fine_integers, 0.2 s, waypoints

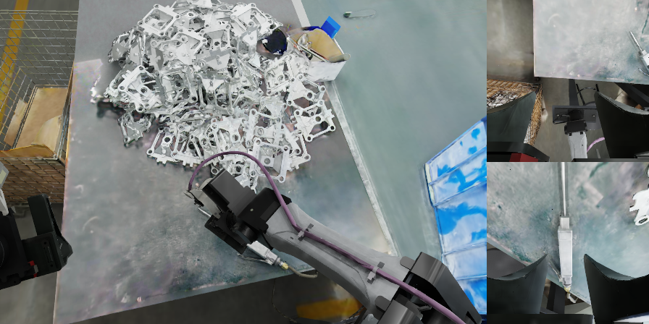R 281 -40 63, 25 21 -94, 65 -76 0, 51. L 270 279 304, 47 1 -88, 2 -100 0, 87. Camera 124 -4 763, 43 -11 -90, -25 -97 0
28104,-4049,6289,-28012,-10428,-4746,5121,27019,27890,30442,-30444,-364,-7587,8700

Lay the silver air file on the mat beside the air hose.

28019,-3911,4386,-27991,-10451,-4632,5016,27022,27890,30446,-30443,-363,-7591,8700
